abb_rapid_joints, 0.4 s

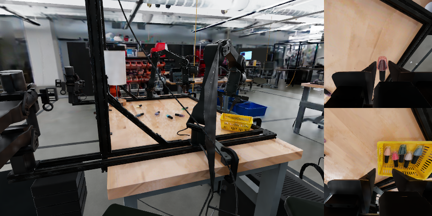R joints -58 105 81 -77 -4 -17, 237 -306 100, -23 -6 -97, 73 -67 -13, 37. L joints 60 100 72 -59 1 -143, 274 285 86, 3 -5 -100, 92 38 1, 25. Camera -321 -1032 351, 27 92 -27, 96 -28 0
T_ROB_R: MoveAbsJ [-58.2,105.1,80.5,-77.5,-3.8,-17.2], vmax, fine, tool0;
T_ROB_R: g_MoveTo 37.0;
T_ROB_L: MoveAbsJ [60.1,100.0,72.2,-58.9,1.0,-143.2], vmax, fine, tool0;
T_ROB_L: g_MoveTo 25.4;

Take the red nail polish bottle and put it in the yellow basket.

T_ROB_R: MoveAbsJ [-57.3,104.0,80.3,-77.0,-4.1,-16.7], vmax, fine, tool0;
T_ROB_R: g_MoveTo 37.5;
T_ROB_L: MoveAbsJ [50.9,87.4,63.2,-46.5,4.3,-117.0], vmax, fine, tool0;
T_ROB_L: g_MoveTo 0.0;
